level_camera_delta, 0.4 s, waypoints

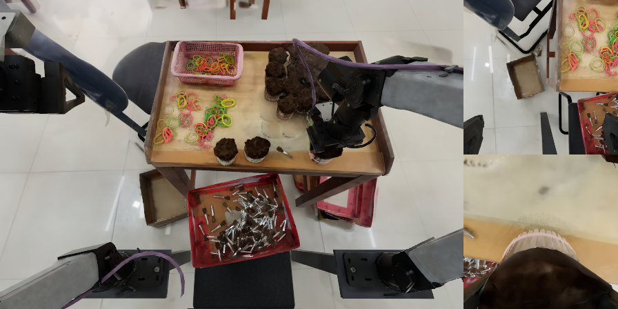R 248 515 236, 3 100 -5, 98 -2 20, 62. L -296 280 217, 2 89 45, 100 -2 0, 90. Camera 578, 0 92 38, 100 0 0

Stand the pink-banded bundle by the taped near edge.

R510505496508498503493 L500500500500500500500
